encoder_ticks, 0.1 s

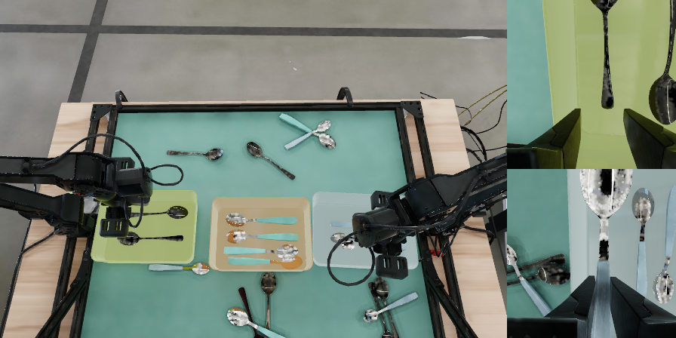R joints 20 66 53 -68 -3 26, -80 -278 134, -10 11 -99, 99 -9 -11, 10. L joints 6 61 42 -70 -7 6, 36 319 101, 12 -2 -99, -99 0 -12, 30. Camera -290 -16 1016, 42 2 -91, 0 -100 -2
2272,2801,2651,1269,2008,2343,10,2115,2741,2523,1256,1969,2116,30

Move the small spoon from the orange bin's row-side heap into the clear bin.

2278,2784,2635,1270,2006,2341,0,2115,2741,2523,1256,1969,2116,30
